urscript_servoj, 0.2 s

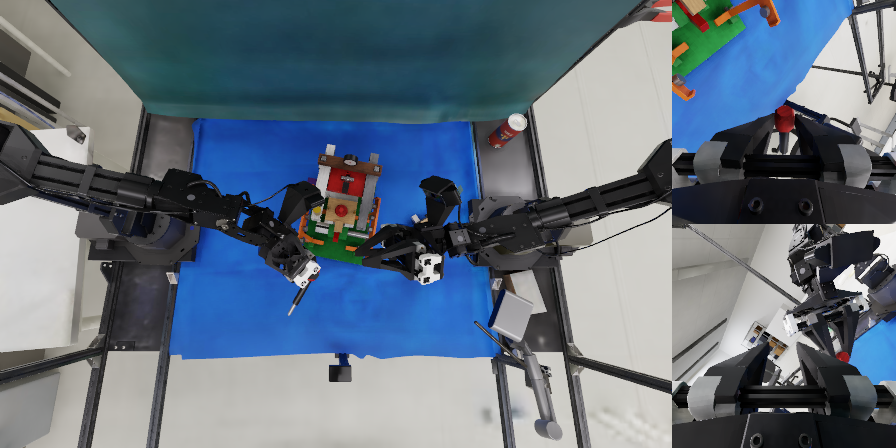R joints 16 -14 49 7 -46 53, -103 -42 336, -18 97 18, 49 25 -83, 30. L joints -8 -6 23 -27 38 -42, -120 51 232, -35 -55 -76, -53 -56 64, 21. Camera -147 15 801, 21 -2 -98, 2 -100 2
servoj([0.2846, -0.2456, 0.8472, 0.1162, -0.8053, 0.9246]) # right
rq_move(136) # right
servoj([-0.1466, -0.1130, 0.3987, -0.4631, 0.6595, -0.7340]) # left
rq_move(172) # left

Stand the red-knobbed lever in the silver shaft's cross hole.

servoj([0.3125, -0.2183, 0.8593, 0.1220, -0.8915, 0.9699]) # right
rq_move(132) # right
servoj([-0.0928, -0.1612, 0.3265, -0.4941, 0.5508, -0.7159]) # left
rq_move(255) # left
